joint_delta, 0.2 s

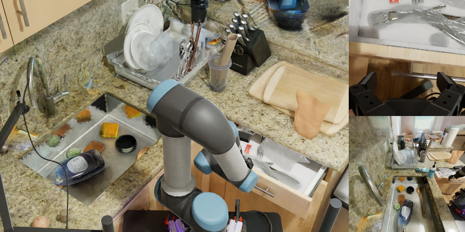R joints -222 -92 156 -173 -90 -14, 336 -124 130, 24 -22 -95, -49 -87 8, 85. Camera -903 99 1563, 73 1 -68, 2 -100 0

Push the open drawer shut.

R367540508581520435501
